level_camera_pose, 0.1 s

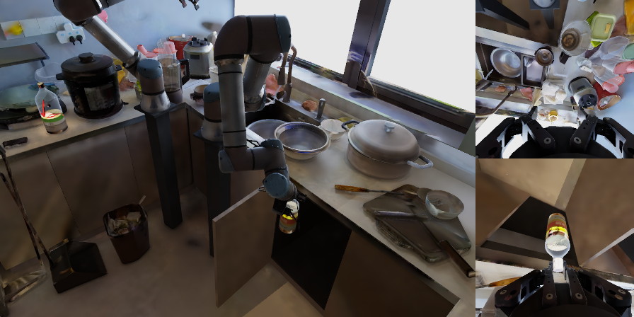R 237 874 941, 34 70 62, -88 1 48, 24. L -240 372 1846, 31 87 38, -78 0 63, 88. Camera 897, 1 60 80, 100 -2 0
R559719485534570562412501548024 L440593711531587538422500563088

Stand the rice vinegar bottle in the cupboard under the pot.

R562748483532570564411500545013
